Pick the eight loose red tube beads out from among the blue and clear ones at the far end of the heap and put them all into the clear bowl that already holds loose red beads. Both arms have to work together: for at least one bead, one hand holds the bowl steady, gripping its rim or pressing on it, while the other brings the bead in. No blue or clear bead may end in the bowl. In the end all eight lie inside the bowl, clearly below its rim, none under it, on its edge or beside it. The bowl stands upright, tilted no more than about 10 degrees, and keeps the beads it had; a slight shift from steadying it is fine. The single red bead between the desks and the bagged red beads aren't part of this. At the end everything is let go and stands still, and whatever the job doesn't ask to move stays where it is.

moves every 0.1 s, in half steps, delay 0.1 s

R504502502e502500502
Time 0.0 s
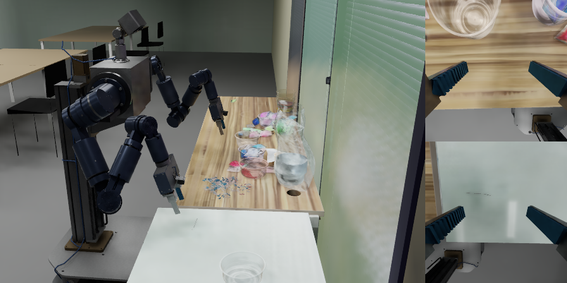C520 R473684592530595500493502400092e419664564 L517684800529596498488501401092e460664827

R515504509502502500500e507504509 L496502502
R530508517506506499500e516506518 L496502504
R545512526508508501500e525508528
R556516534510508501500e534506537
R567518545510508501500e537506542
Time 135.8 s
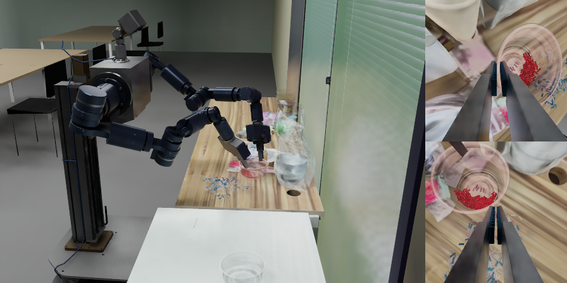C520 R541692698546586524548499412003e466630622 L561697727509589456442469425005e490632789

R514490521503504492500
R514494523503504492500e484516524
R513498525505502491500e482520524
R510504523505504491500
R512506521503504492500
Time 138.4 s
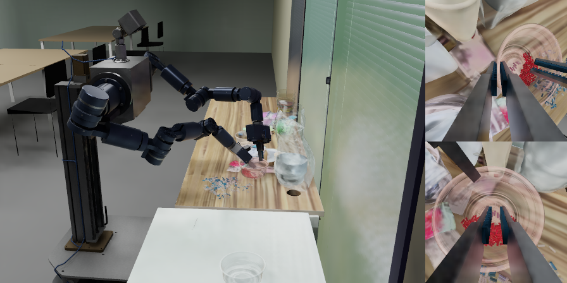C520 R549697712562573528541500409012e458636635 L561697727509589456442469425005e490632789

R492480483
R490480485
R492480483
R490480483
R490482483
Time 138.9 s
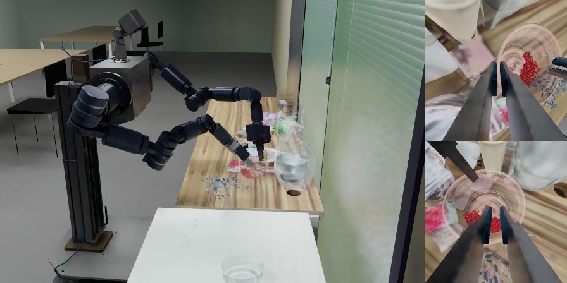C520 R546692708562574528541500409012e460638627 L561697727509589456442469425005e490632789

R492482483
R492480483
R490480483
R490480483
R492480485e495514490
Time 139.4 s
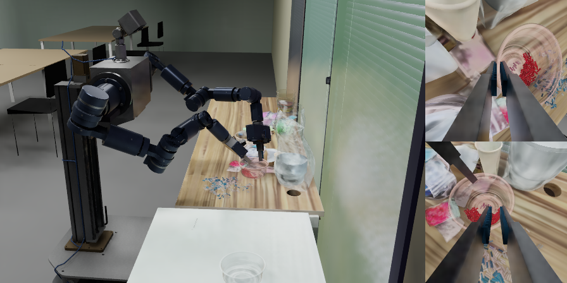C520 R543687704561574528541500409012e462639622 L561697727509589456442469425005e490632789

R492482485e491516495
R488482485
R490480485
R490480483
R490480483
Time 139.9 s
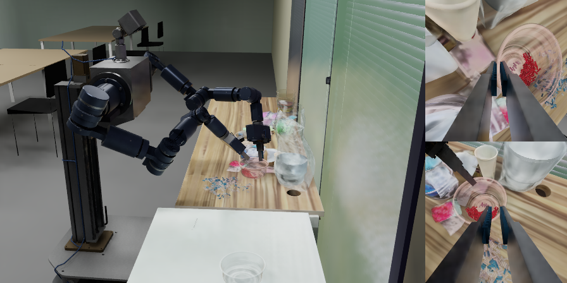C520 R541681700562574528541500409012e461641618 L561697727509589456442469425005e490632789

R492482485e494512497
R490482485e490516499
R493490491
hold
hold
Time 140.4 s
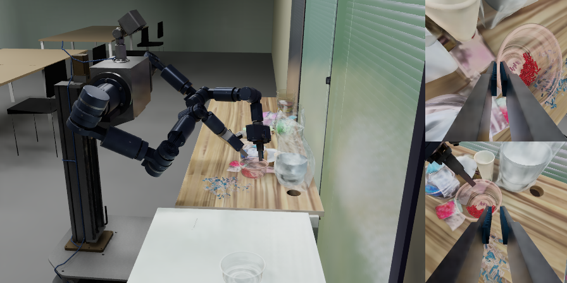C520 R539677697562573528541500409012e461642617 L561697727509589456442469425005e490632789

hold
R502510498498502502500e501498506
R508534495492504505500e500496516
R511562491489508509500e497494528
R512578485487512511500e494494539
R513586474483516512500e491492545
